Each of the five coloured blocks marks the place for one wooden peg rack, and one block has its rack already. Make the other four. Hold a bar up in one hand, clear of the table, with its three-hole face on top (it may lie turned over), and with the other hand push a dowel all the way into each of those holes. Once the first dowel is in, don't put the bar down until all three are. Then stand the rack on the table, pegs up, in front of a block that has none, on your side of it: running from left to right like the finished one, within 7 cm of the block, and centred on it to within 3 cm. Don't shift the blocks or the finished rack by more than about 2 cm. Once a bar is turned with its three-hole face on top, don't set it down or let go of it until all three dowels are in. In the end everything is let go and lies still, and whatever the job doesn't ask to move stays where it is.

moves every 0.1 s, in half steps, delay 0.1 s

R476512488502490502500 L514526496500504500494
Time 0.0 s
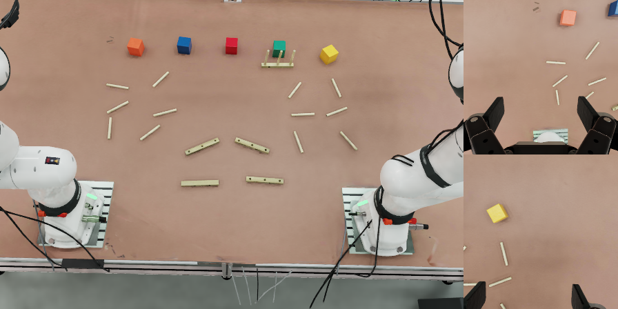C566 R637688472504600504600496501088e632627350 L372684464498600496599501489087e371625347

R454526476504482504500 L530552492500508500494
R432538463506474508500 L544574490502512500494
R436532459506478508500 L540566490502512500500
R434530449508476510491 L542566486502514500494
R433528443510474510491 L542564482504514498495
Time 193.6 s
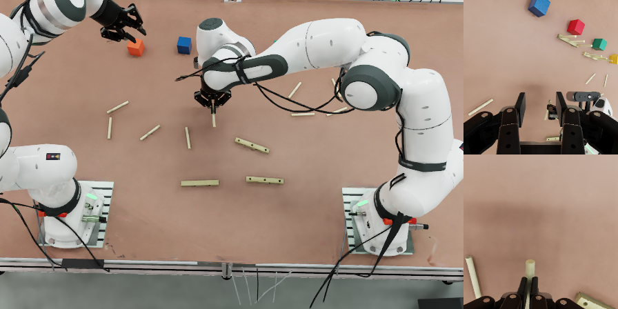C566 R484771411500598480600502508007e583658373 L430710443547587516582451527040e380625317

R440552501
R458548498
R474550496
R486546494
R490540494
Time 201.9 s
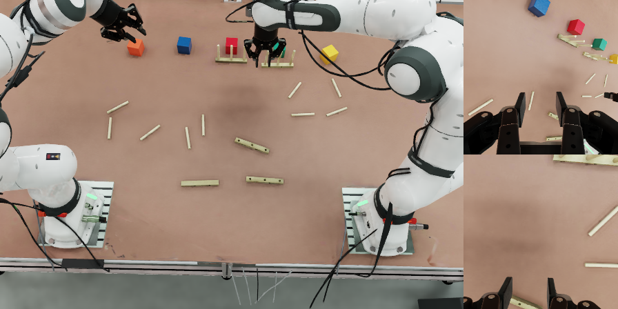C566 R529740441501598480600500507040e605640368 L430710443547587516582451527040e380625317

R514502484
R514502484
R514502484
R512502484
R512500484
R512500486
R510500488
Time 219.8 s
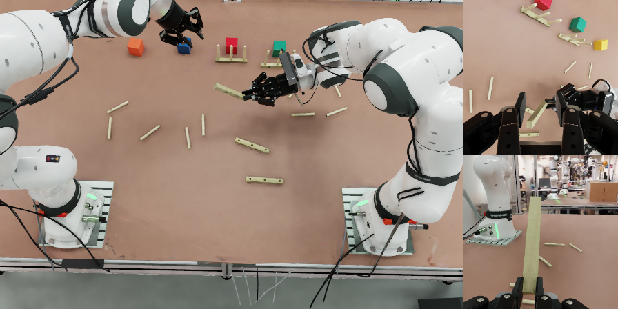C566 R513749416404517477478506597017e595641362 L476706436546587515583451528040e384625326

R525456568502486532490e469560562 L558498495
R531456578502486534490 L570496493
R531456580500486534490 L576496493
R525464564500488526490 L566498495
R519468554500490522490 L566498495
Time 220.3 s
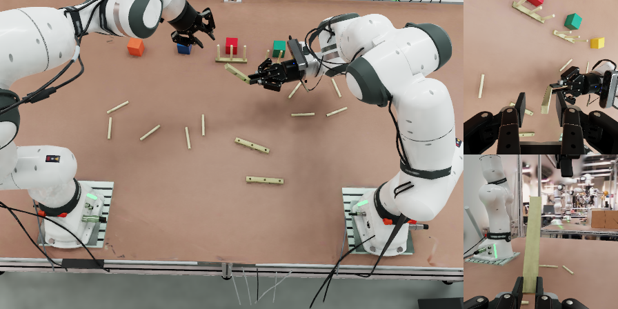C566 R518744429404500473473504596017e592651373 L485705434546588516583452528040e385625330

R510466540500490520490 L564498495
R506462532500492520490 L562498495
R502462522502494516490 L550498494
R502466514502496514490 L544498494
R500466510500496512490 L540498494
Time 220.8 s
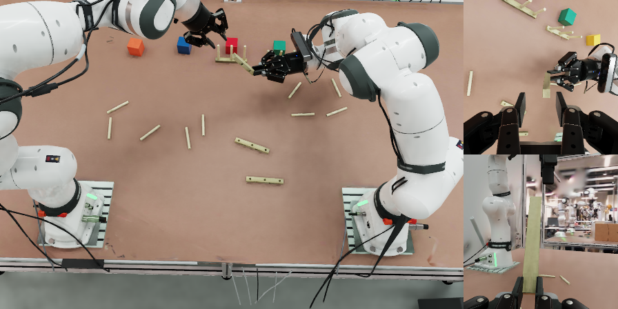C566 R521743437405493469469502595017e591658380 L494704434546588516583452528040e385625335

R500466506500498512490 L538498494
R500466506500498510490 L538498492
R502468506500498510490 L536500492
R502468508500498510490 L536500494
R502468508500498512490 L536500494
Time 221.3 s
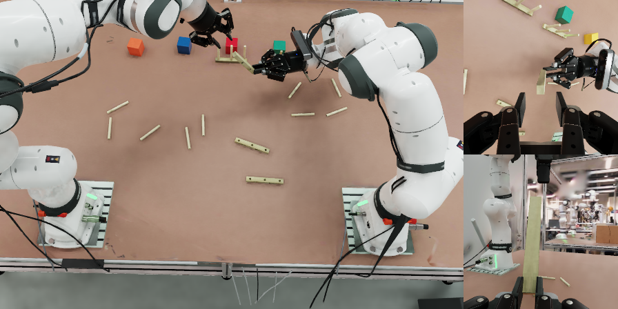C566 R521742438405492469468502595017e591659381 L498704433546588516583452528040e385625338

R502468506502498512490e492508500 L532500494
R502470504502498510490e492506498 L526500494
R500470504502500510490 L520502494
R500470506502500508490 L518502494
R500470506502500508490 L516502494
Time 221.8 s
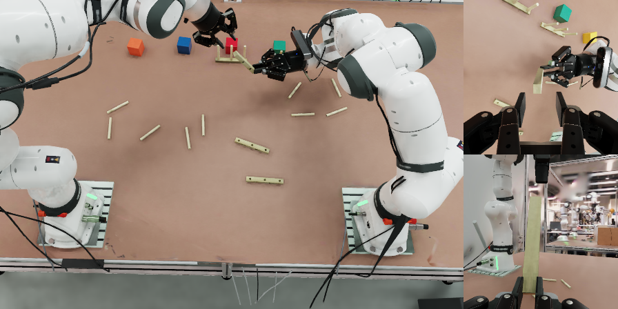C566 R521742438406490468467502595017e591660382 L500703433546588515583452528040e386626340

R500470504502500508490 L516502494
R502470504502500508490 L516500494
R502470504502500508490 L516500494
R502470504502500508490 L516500494
R502470504502500508490 L516502494
R502470504502500508490 L516502494
R500476504502500506490 L514502494
R498486502 L510502496
R496494500 L510502496
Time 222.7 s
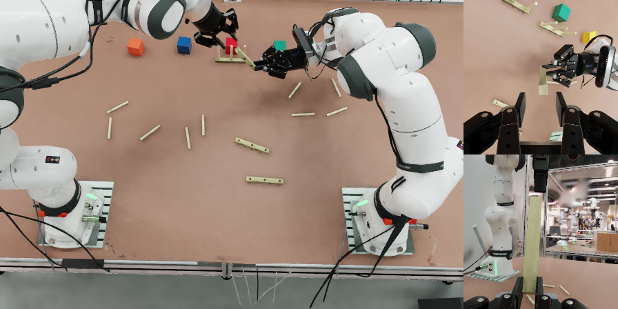C566 R522739439406487468467500595017e591660382 L501703433546587516583451528040e386626341

R496498498 L508502496
L506502498
L504500498
L504500498
L504500498
L504500498
L504500498
L504502498
hold
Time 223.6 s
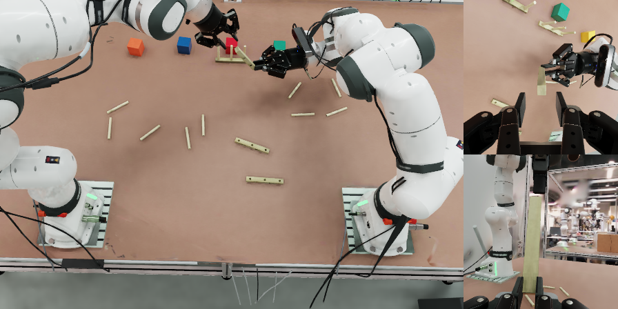C566 R521738438406487467467500594017e591660382 L502703433547587516583451528040e386626341

hold
hold
hold
L510522502
L520538504
L528550504
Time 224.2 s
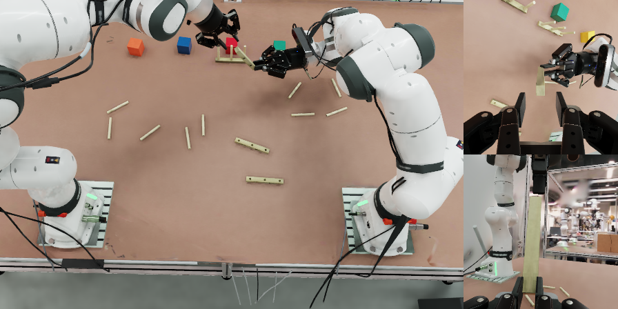C566 R521738438406487467467500594017e590660382 L503704433547587516583451527040e386626342

L524544502
L520540502
L516532504
L512524504
L512518502
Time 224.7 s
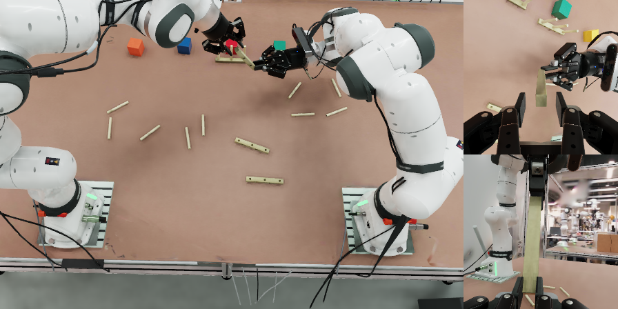C566 R521738438406487467467500594017e590660382 L507712433547587516583451527040e386628350

L510516502
L508514504
L508514506
L508514508
L506510508
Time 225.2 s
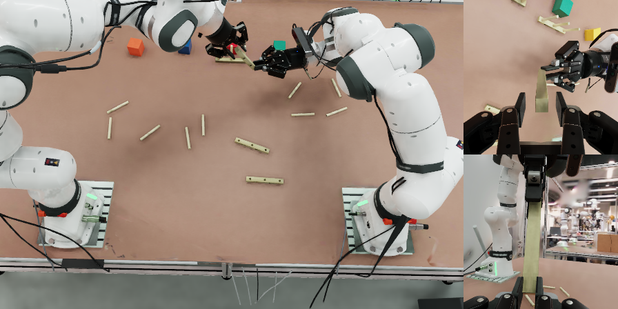C566 R521738438406487467467500594017e590660382 L509716433547587516583451527040e387629353

L504504506
L500498506
L498494506
L498494506
L498494506
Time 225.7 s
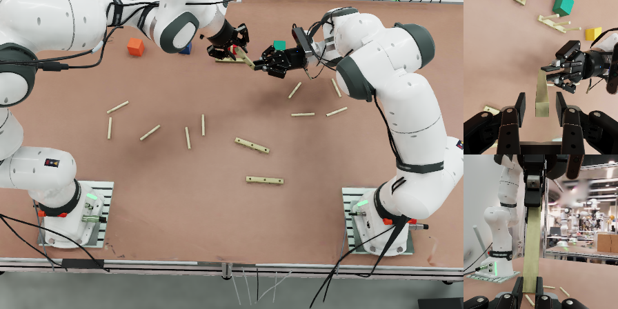C566 R521738438406487467467500594017e590660382 L510717434547587515582451527040e387629355

L498494506
L498496506
L496496506
L496496504
L496496504
L496496504
L496496504
L496496504
L498496504
L498496502
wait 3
L498498500500500500460
L498498500500500500460
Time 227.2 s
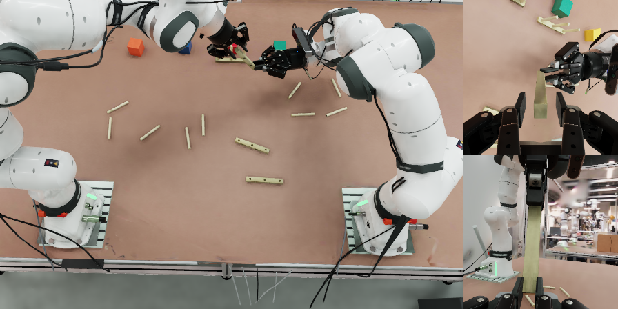C566 R521738438406487467467500594017e590660382 L510717434547587516582450528040e387629355

L498498500500500500460
L498498500500500500474
L498498500500500500485
L498498500500500500485
L498498500500500500485
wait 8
R500500500500500500540
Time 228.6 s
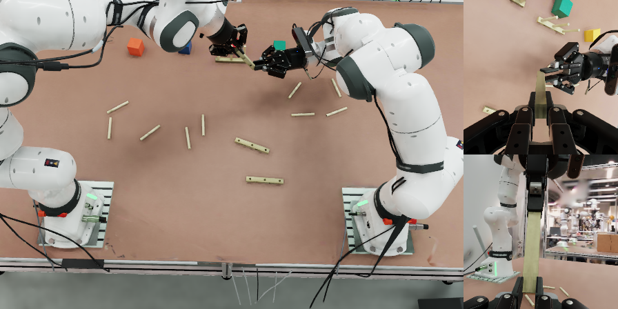C566 R521738438406487468467500595017e590660382 L510717434547587516582450528014e387629355

R500500500500500500540
R500500500500500500540
R500500500500500500529
R500500500500500500517 L500500494
R500498500500500500505 L500500494
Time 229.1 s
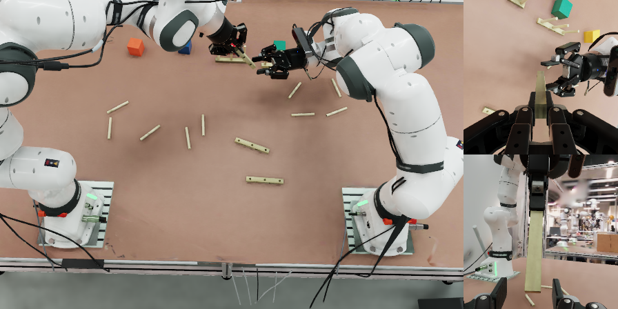C566 R521739438406487468467500595053e590660382 L510717435547587516582450528014e387629355

L500502494
L500502494
L498504494
L498504496
L498504496
L498504496
L498504496
L498504496
L498504496
L498504496
L498504496
L498502498
hold
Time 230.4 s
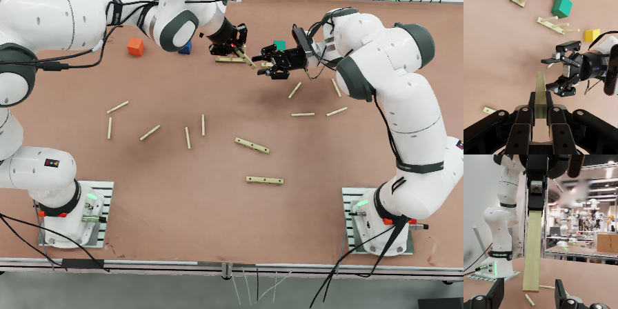C566 R521739438406487468467500595056e591660382 L510717434547587516582450528014e387629355

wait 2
L498500498516530506490
L498500498534562512490
L498500500546586516490
L496500504552596519490
L496500508556600519490
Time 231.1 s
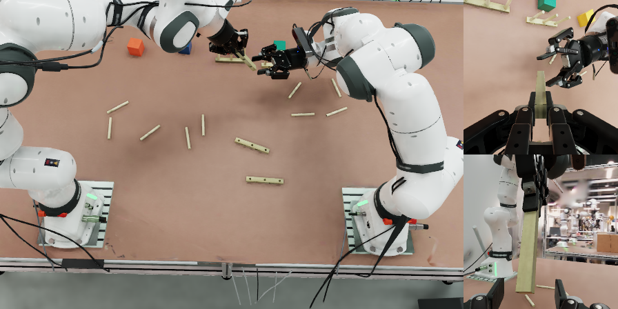C566 R521738438406487468467500595056e591660381 L510717433547587515588453493014e387629355

L496502510558600519490
L498502510558602519490
L500504512558602519490
L502502514560602519490
L504502516558604519490
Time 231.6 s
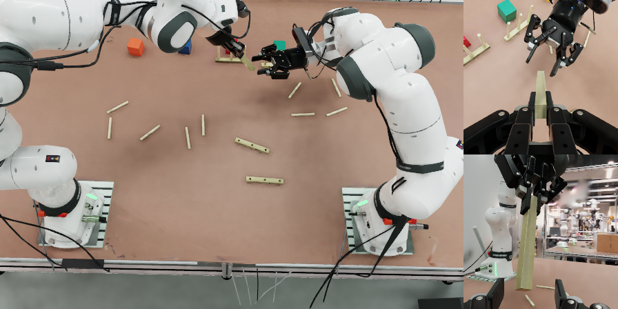C566 R521738438406487468467500595056e591660381 L509716432546587515564479426014e385629355

L508502516558604517490
L510502516556604517490
L510502516556604515490
L510500516554606515490
L512496516554606515490
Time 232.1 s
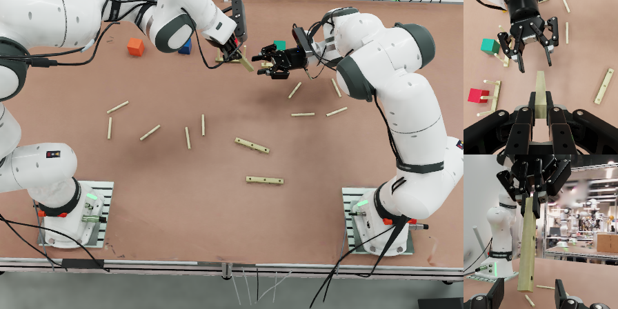C566 R521738438406487468467500595056e591660381 L508717431544588517510514401014e383630357

L512494516554606515490
L512492516554606513490
L514488516554606513490
L514484518552604513490
L514482518552604511490
